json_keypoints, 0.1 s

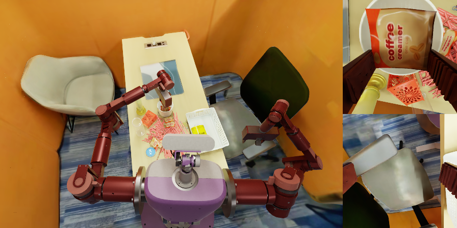R 308 -417 165, -2 -2 -100, 3 100 -3, 92. L 581 115 128, 0 1 -100, -88 -48 -1, 55. Camera -91 45 1225, 47 1 -88, 2 -100 0
{"right": {"points": [309.8, -413.7, 285.4, 306.3, -472.6, 166.8, 309.4, -360.7, 164.0]}, "left": {"points": [580.5, 113.9, 248.2, 548.2, 96.9, 127.9, 613.8, 133.0, 128.5]}}

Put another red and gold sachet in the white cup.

{"right": {"points": [309.6, -413.5, 285.2, 306.2, -472.6, 166.7, 309.3, -360.7, 163.8]}, "left": {"points": [582.7, 113.5, 233.9, 553.1, 98.6, 114.1, 609.7, 130.0, 113.7]}}
